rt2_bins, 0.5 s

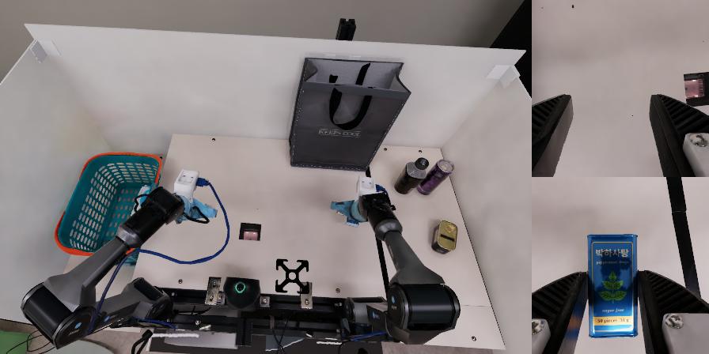R 288 -293 227, 35 -8 -93, -18 -98 1, 39. L 241 195 295, 41 -5 -91, -14 -99 -1, 64. Camera -131 -11 1084, 53 0 -85, 5 -100 3

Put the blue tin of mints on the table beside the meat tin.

0 140 23 122 131 127 122 255 128 128 128 128 128 128 83
